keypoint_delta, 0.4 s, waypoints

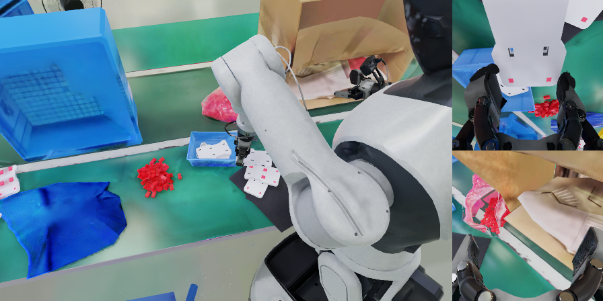R 420 761 860, -77 24 59, 61 1 79, 120. L 52 878 623, -11 99 1, -12 0 -99, 69. Camera 976, 0 81 59, 100 0 0

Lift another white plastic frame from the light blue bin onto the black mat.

L537537478496500527501500477
